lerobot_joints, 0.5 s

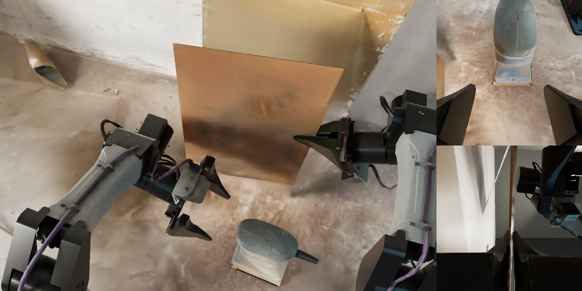R joints 0 125 119 -92 -67 79, 402 -60 254, -5 92 -38, -100 -7 -4, 3. L joints -5 93 63 -65 73 95, 252 58 148, -10 -95 -29, -99 11 1, 86. Camera 3 -18 1029, 40 12 -91, 28 -96 0
{"right_j1.pos": -0.1, "right_j2.pos": 125.3, "right_j3.pos": 119.3, "right_j4.pos": -91.6, "right_j5.pos": -67.3, "right_j6.pos": 79.0, "right_grip.pos": 3, "left_j1.pos": -4.6, "left_j2.pos": 93.5, "left_j3.pos": 62.6, "left_j4.pos": -65.0, "left_j5.pos": 72.9, "left_j6.pos": 95.5, "left_grip.pos": 99}

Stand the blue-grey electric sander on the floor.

{"right_j1.pos": -0.3, "right_j2.pos": 127.6, "right_j3.pos": 117.3, "right_j4.pos": -92.3, "right_j5.pos": -64.7, "right_j6.pos": 78.1, "right_grip.pos": 0, "left_j1.pos": -9.7, "left_j2.pos": 89.8, "left_j3.pos": 48.7, "left_j4.pos": -36.7, "left_j5.pos": 79.8, "left_j6.pos": 75.3, "left_grip.pos": 100}
